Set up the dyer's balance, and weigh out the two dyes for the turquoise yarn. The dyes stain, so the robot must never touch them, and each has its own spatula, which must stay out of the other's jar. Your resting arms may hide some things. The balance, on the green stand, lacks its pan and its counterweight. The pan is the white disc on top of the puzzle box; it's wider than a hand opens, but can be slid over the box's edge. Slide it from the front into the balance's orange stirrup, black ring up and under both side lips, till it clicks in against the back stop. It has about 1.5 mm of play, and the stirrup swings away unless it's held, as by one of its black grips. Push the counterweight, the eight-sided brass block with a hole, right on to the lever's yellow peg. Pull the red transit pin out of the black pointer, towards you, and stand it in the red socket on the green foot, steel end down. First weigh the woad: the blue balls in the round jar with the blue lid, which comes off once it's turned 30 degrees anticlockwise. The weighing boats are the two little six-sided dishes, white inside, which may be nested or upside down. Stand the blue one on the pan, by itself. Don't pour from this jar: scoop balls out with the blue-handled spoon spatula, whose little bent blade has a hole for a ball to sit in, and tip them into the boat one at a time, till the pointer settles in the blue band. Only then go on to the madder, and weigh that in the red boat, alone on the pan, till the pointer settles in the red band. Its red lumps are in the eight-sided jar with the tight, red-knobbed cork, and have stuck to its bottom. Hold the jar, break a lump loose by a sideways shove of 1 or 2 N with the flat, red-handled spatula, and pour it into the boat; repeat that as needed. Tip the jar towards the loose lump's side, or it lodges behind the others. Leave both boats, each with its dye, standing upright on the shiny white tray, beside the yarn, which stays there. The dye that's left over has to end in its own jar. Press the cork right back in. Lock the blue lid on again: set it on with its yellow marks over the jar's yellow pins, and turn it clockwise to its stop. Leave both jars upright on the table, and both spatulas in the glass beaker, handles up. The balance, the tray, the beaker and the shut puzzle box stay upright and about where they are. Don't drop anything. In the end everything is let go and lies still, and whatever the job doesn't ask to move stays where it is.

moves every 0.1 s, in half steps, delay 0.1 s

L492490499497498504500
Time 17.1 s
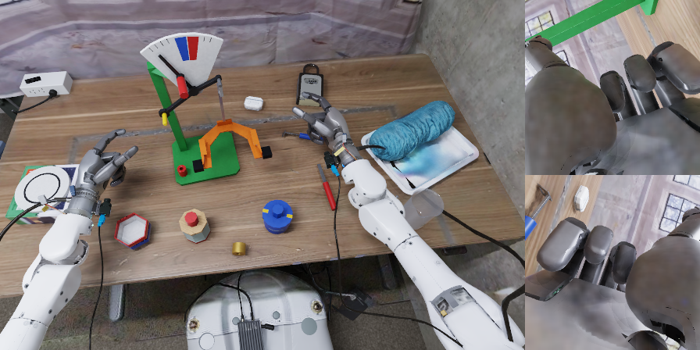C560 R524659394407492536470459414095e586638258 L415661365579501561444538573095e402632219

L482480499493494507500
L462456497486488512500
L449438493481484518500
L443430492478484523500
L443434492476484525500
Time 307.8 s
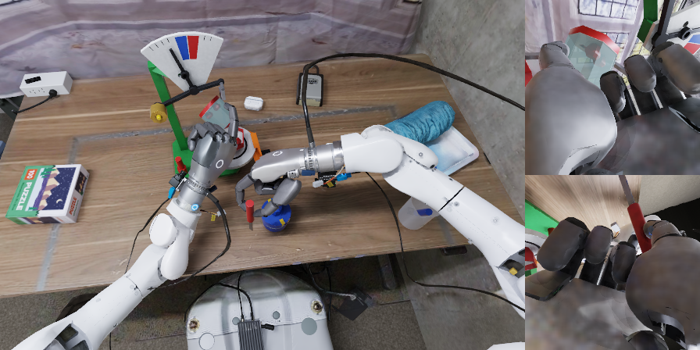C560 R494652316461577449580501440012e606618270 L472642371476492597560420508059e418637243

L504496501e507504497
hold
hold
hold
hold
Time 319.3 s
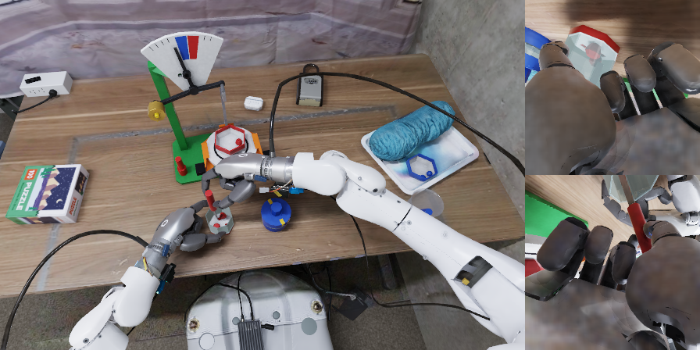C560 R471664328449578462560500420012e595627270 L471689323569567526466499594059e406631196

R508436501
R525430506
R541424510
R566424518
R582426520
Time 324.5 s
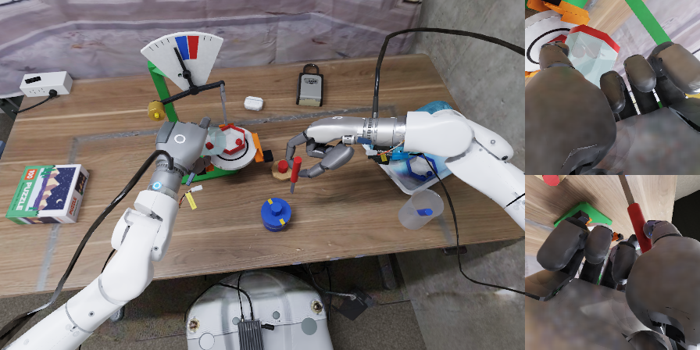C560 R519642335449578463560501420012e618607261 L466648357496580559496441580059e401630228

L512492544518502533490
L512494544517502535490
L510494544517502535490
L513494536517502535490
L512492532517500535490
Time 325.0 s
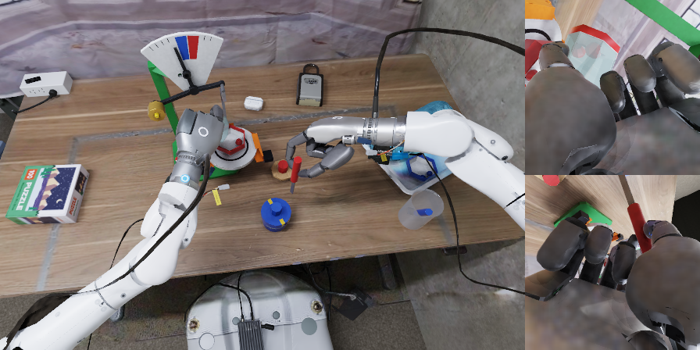C560 R519642335449578463560501420012e618607261 L467647367473566570517431571059e405632237

L515494522517500535490
L514494516517502535490
L515494510516502533490
L513494508514500530490
L516492502512502526490
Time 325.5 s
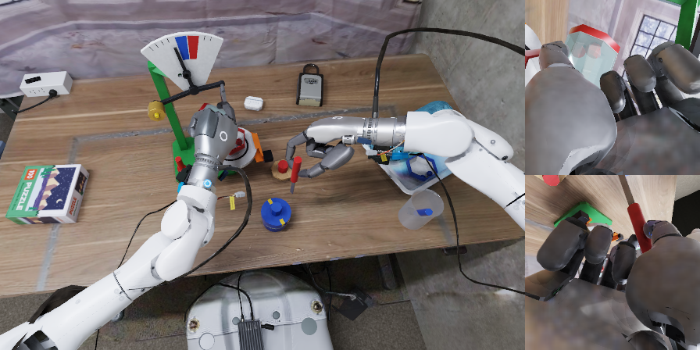C560 R519642335449578463560501420012e618607261 L470647371456543578539430560059e409633242

L514492500513502524490
L512490498513500524490
L514492498511500524490
L517494496511502524490
L514492498513502524490
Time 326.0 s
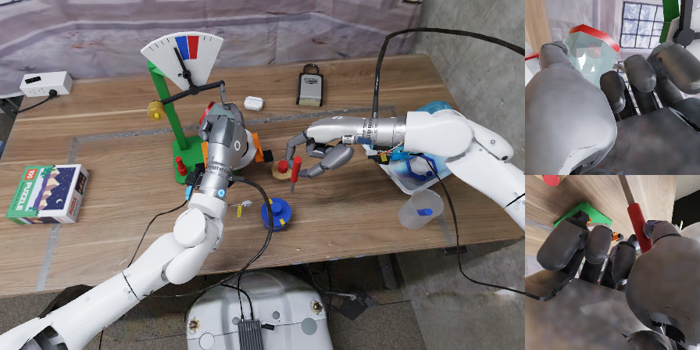C560 R519642335449578463560501420012e618607261 L472646371448524582554435553059e411633244

L510494497509500520490
L508496499506500513490
L506494501505500507490
L504494503
L504492503
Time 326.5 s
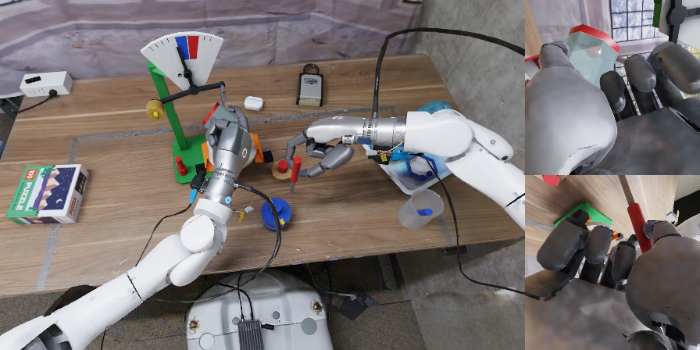C560 R519642335449578463560501420012e618607261 L474646370446512583562440550059e412634244

L504490503
L504490503
L504492503
L504492501
L502494500
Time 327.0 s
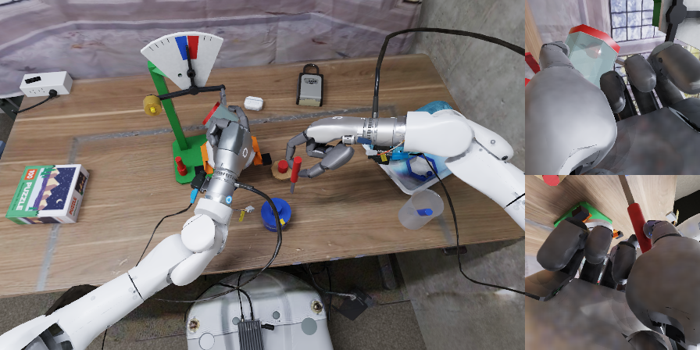C560 R519642335449578463560501420012e618607261 L474646370446512583562440550059e412634245

L500494500
L500494500
L502494500
L502496500
L502496500
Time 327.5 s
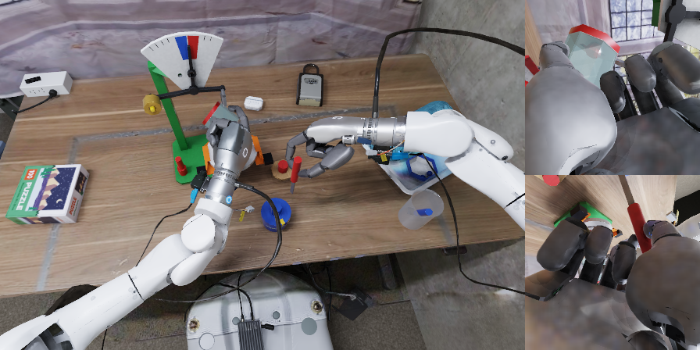C560 R519642335449578463560501420012e618607261 L474645370446512583562440549059e412634245

L502496500
L502496502
L502496502
L500496500
L500494500
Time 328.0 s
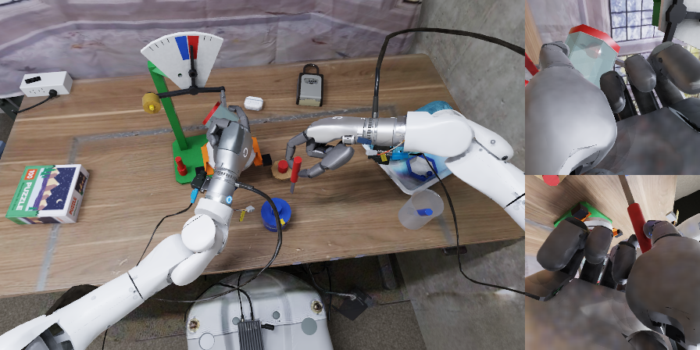C560 R519642335449578463560501420012e618607261 L474646370446512583562440549059e412634245

L500494500
L500496500
hold
hold
hold
hold
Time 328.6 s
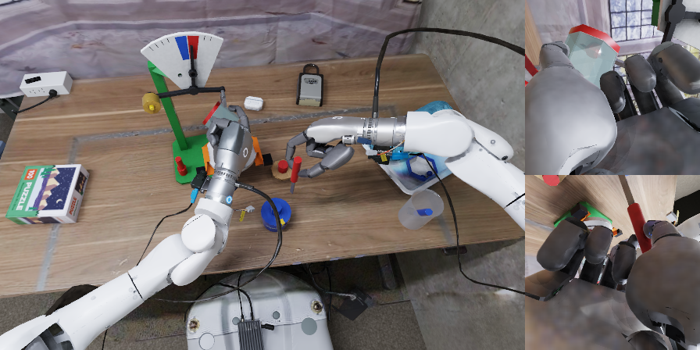C560 R519642335449578463560501420012e618607261 L474645370446512583562439549059e412634245

hold
hold
L500498502498502498490
hold
L492498501492500485490
L488500502488500472490
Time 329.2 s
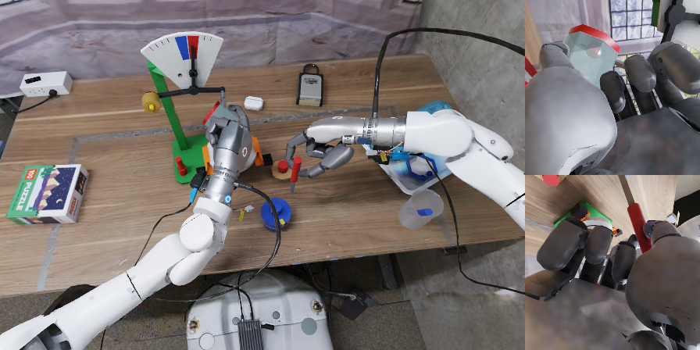C560 R519642335449578463560501420012e618607261 L474645370447515583561439550059e411633244

L484496500487500466490
L484500500485498464490
L484500500483498463490
L486500498485500464490
L487498494485500465490
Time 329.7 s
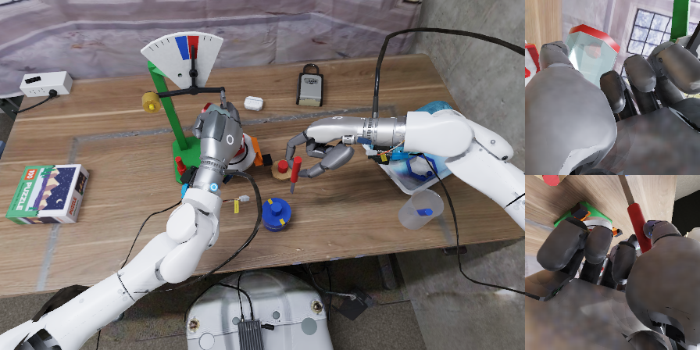C560 R519642335449578463560501420012e618607261 L471646370455542579540431560059e409633242

L487502492485500465490
L490498484485500464490
L489498478485500464490
L492498471485500465490
L491498464485500465490
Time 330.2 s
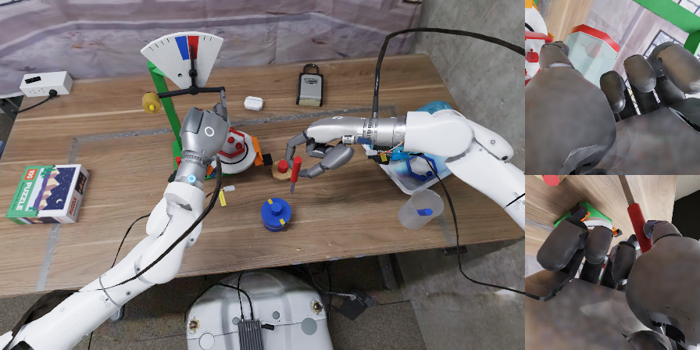C560 R519642335449578463560501420012e618607261 L468647367472565571518431570059e405631238

L494498461485500464490
L494500461485498464490
L499504453485498465490
L501508448485500465490
L505518436486500470490
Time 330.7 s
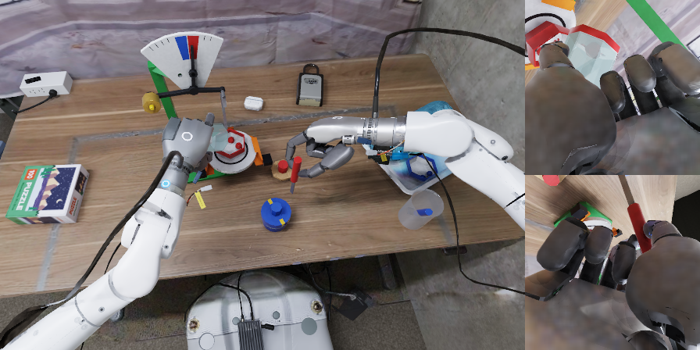C560 R519642335449578463560501420012e618607261 L467647357495579561497439579059e401630229

L504522430488500474490
L507526436489500480490
L507528438490500482490
L509532435489500478490
L510536433489500478490
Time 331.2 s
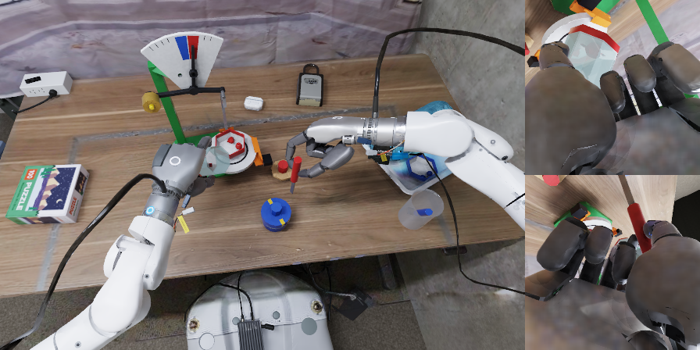C560 R519642335449578463560501420012e618607261 L469651343513584553485449585059e397628217

L509542435487500476490
L509548437484500471490
L504536456489500480490
L501538462489500478490e503492454
L506546460486500470490
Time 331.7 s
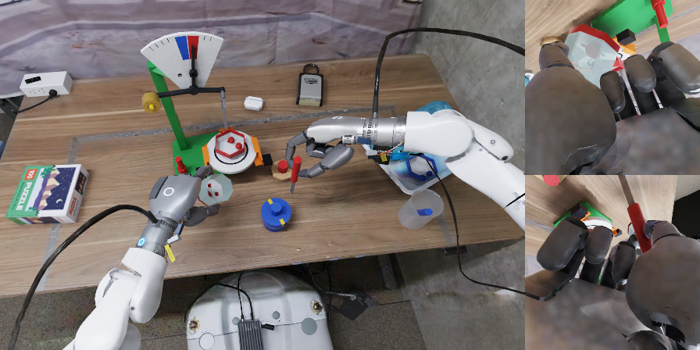C560 R519642335449578463560501420012e618607261 L471660330531584545476462589059e396625205

L500560458483500465490
L497560463483500465490
L492560483481498467490
L490560499481498467490
L489554519484498467490
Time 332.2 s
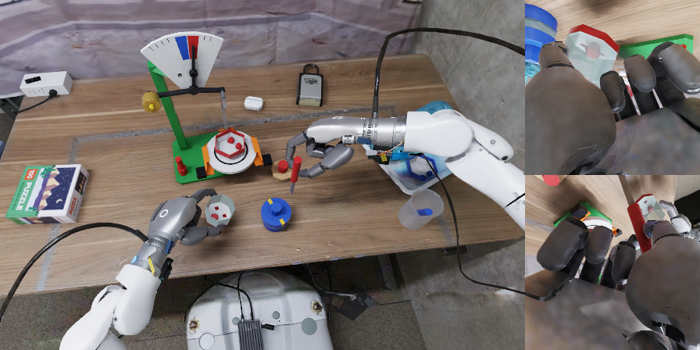C560 R519642335449578463560501420012e618607261 L472673322556577532468485593059e397624197

L488548527490498474490
L490530525494498483490
L496526516495500489490
L501526508497502492490
L501528506497500493490
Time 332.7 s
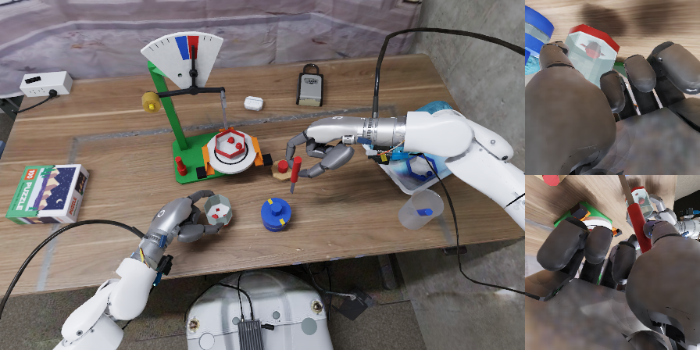C560 R519642335449578463560501420012e618607261 L470682326568568527465497594059e400627200

L501516504
L504512503
L504512501
L504516499
L502516498
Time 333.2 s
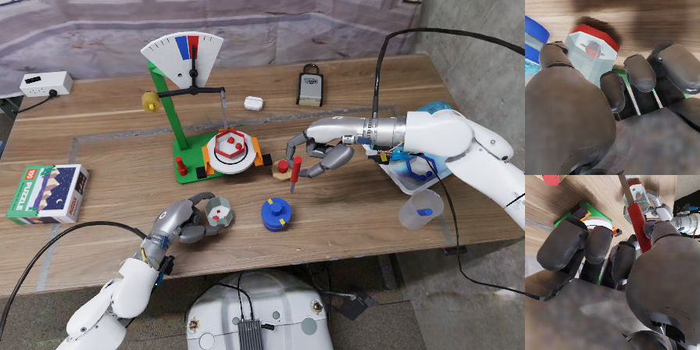C560 R519642335449578463560501420012e618607261 L470686327569567527465499594059e402629201

L504510499
L504508499
L504508501
L502508500
L502504500
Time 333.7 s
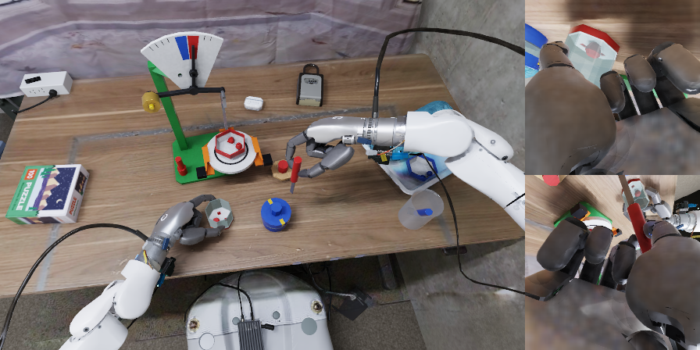C560 R519642335449578463560501420012e618606261 L470689327569567526465499594059e402630202

hold
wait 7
R506498503500506502491
R512498504499510504491
R525496508497520510491
R537494511496528516491
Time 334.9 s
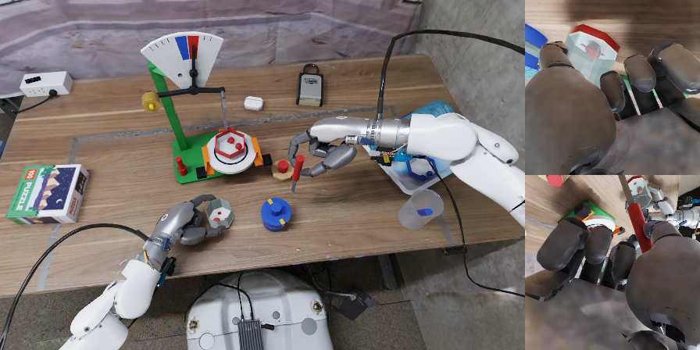C560 R520642336445576466555502417012e620605258 L470689327570567527465499594059e402630202

R555500510496532514491e525490427
R568504506496534512491e520498416
R574504503497534508491
R579506501495530505491
R573506498495526503491e504510428
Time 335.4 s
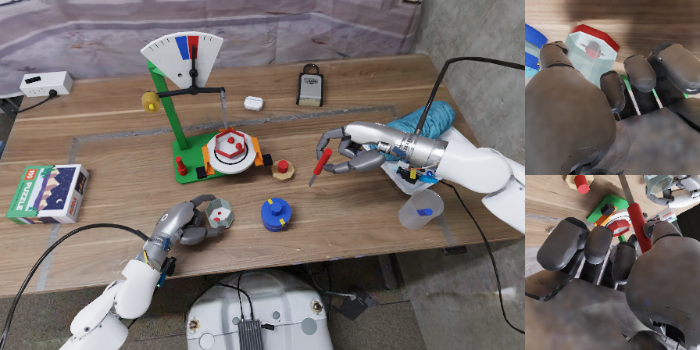C560 R535641339430569481530504405012e625603241 L470689327570567527465499594059e402630202

R573506500498526502491e498516429
R575504499498526502491
R577502499498526502491
R549502499498516500491
R549500497498514500491
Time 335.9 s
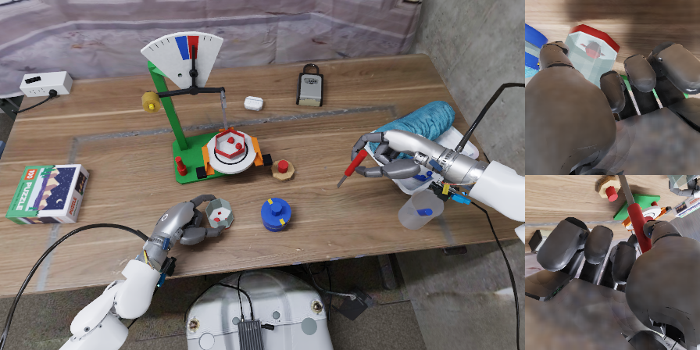C560 R552643339427568494509502400012e625605225 L470689327570567527465499594059e402630202

R561498495500518500491
R574504494498522498491
R574502490499522496491
R575498486499520496491
R568500488499518496491
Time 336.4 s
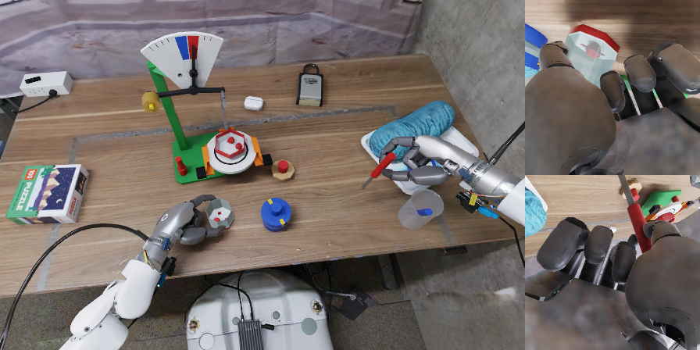C560 R568643338428569505494501400012e623604214 L470689327570567527465499594059e402630202

R567500485497516493491
R569498482497516492491
R563496485499516494491
R565498485499516494491
R569498484499516492491
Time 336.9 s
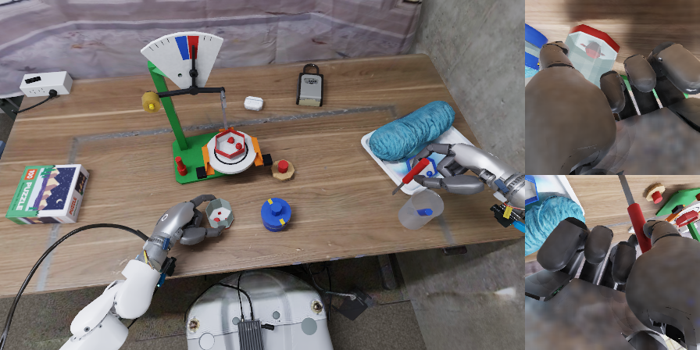C560 R584643334433573513480499402012e621603204 L470689327570567527465499594059e402630202

R565498485499516492491
R565498485499516494491
R567498483497516493491
R561500484497514493491
R538498491499508496491
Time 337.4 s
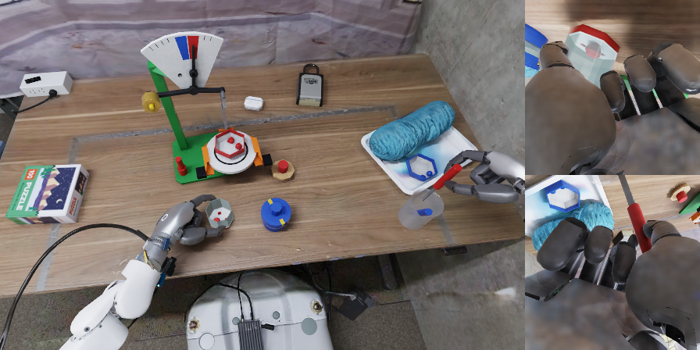C560 R600643330439577521467499406012e619601197 L470689327570567527465499594059e402630202

R517498496
R508500499
R504500499
R504516499
R506534499500502502491
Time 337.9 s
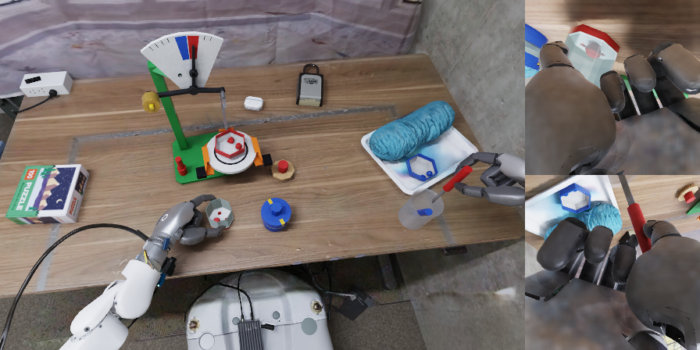C560 R603643330441578522465500406012e619601196 L470689327570567527465499594059e402630202

R510556501499502506491e492528513
R510566501499500508491e493534519
R510568503499500508491
R508560503499500508491
R502538502
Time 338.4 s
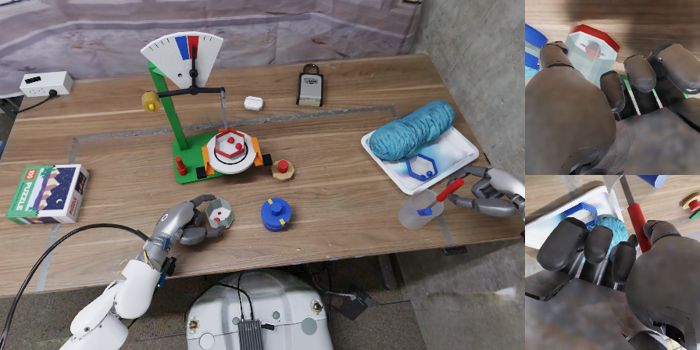C560 R606657329437575521465497406012e618606199 L470689327570567527465499594059e402630202

R502532502
R499528504
R500530502
R500520502
R500516502
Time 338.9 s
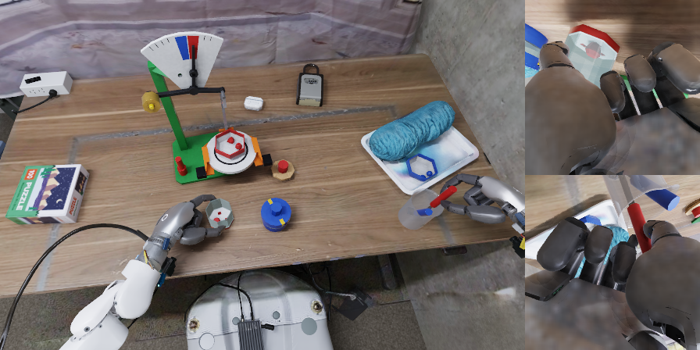C560 R606664329436574521465496406012e617609202 L470689327570567527465499594059e402630202

R499514504
R498514502
R498514502
R498514502
R500512502
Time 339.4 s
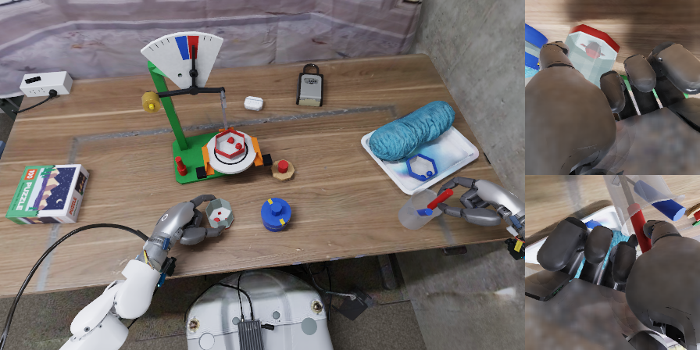C560 R606668329436574521465496406012e617610203 L470689327570567527465499594059e402630202

R500506502500500502514
R500502502500500500507
R497500504500500500527
R497500504500500500521
R498498502502500500512
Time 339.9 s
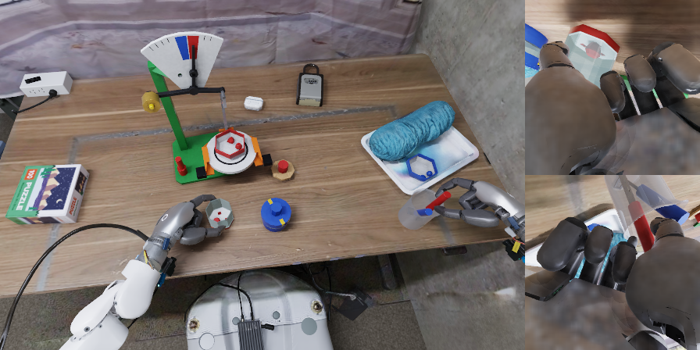C560 R607669330436574521465496407030e617611203 L470689327570567527465499594059e402630202

hold
hold
hold
hold
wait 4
R500492502 L500500500500500500514
